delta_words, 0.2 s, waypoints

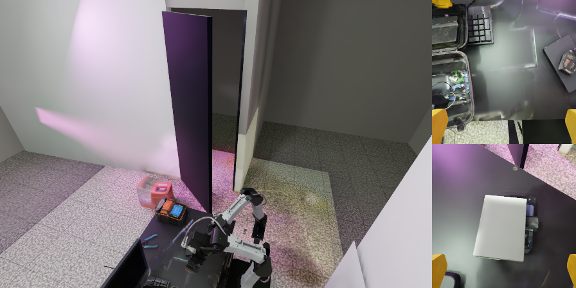R 13 1299 866, -20 73 65, 96 -1 30, 93. L -108 1068 543, -47 87 17, 34 -1 94, 94. Camera 1519, 0 58 81, 100 0 0

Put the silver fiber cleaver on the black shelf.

R left 4 down 52 away 16 tipaway 9 tipleft 2 open 1 L right 0
